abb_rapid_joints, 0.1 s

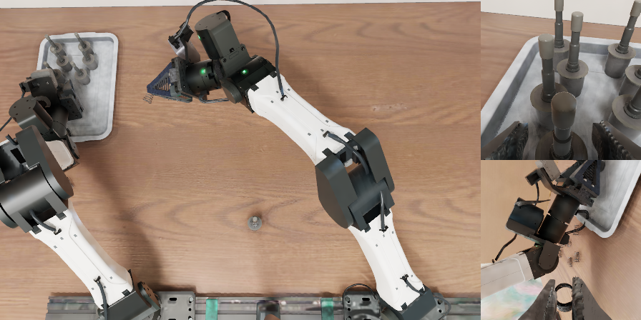R joints 38 139 121 -17 -49 48, 417 226 181, -3 92 -38, 26 -36 -90, 13. L joints 31 133 63 48 19 6, 504 497 38, 92 19 -34, 20 -98 0, 42. Camera 28 39 888, 32 2 -95, 0 -100 -2
T_ROB_R: MoveAbsJ [37.8,139.0,120.6,-16.8,-49.3,48.1], vmax, fine, tool0;
T_ROB_R: g_MoveTo 13.4;
T_ROB_L: MoveAbsJ [31.3,132.6,63.4,48.4,18.9,6.4], vmax, fine, tool0;
T_ROB_L: g_MoveTo 41.6;

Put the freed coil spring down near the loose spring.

T_ROB_R: MoveAbsJ [37.8,139.0,120.6,-16.8,-49.3,48.0], vmax, fine, tool0;
T_ROB_R: g_MoveTo 0.0;
T_ROB_L: MoveAbsJ [32.7,127.4,57.7,50.0,20.0,5.8], vmax, fine, tool0;
